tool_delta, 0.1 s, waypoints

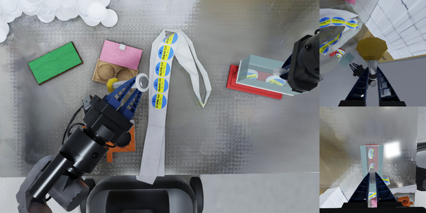R 335 659 124, 3 100 -1, -21 0 -98, 14. L -27 628 86, 61 7 79, -57 -66 49, 20. Camera 839, 4 100 6, 100 -4 0

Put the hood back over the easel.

R500500500501500500486 L499500500500500500480
